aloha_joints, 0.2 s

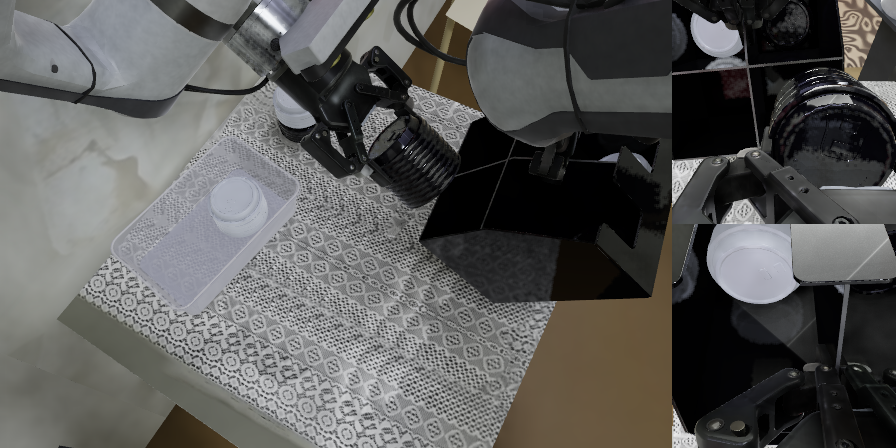R joints 9 -2 13 -137 -8 128 -45, 431 -160 182, -7 -16 -98, -95 33 2, 4. L joints -13 6 -3 -131 -58 115 -48, 417 8 214, -29 -73 -63, -93 37 0, 78. Camera 72 -9 713, 45 14 -88, 15 -99 -8
[-0.222, 0.103, -0.045, -2.293, -1.012, 1.999, -0.840, 0.89, 0.150, -0.043, 0.226, -2.388, -0.147, 2.228, -0.792, 0.05]

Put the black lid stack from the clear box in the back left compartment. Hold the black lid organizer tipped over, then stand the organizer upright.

[-0.240, 0.176, -0.062, -2.250, -1.075, 2.033, -0.844, 0.42, 0.138, -0.083, 0.233, -2.389, -0.160, 2.183, -0.774, 0.00]
